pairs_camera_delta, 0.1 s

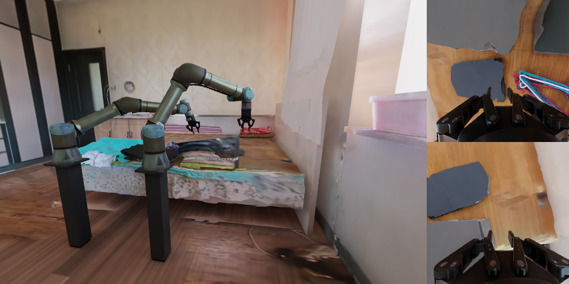R 259 -94 1411, 4 96 29, 93 7 -37, 44. L -163 -91 1692, 33 90 28, -94 29 18, 44. Camera 438, 0 -98 -18

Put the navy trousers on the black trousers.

R: position x=-42 y=-5 z=-76 rotation rx=+0.1 ry=+0.0 rz=-0.2 grip=+1 | L: position x=+0 y=+0 z=+0 grip=-1
